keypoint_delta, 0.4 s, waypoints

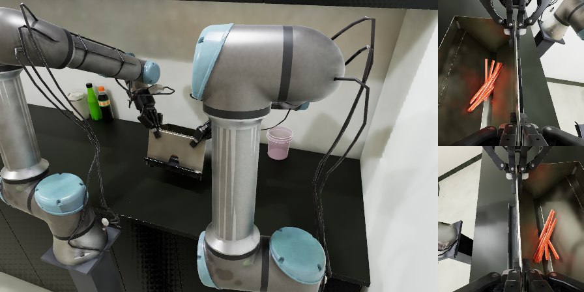R -91 562 881, -65 75 -6, 38 40 83, 6. L -232 562 945, 39 75 -54, -39 -40 -83, 6. Camera 744, 0 54 84, 100 1 0

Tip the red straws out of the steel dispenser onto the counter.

R511509506475446448467455429 L510510505475447449467457430
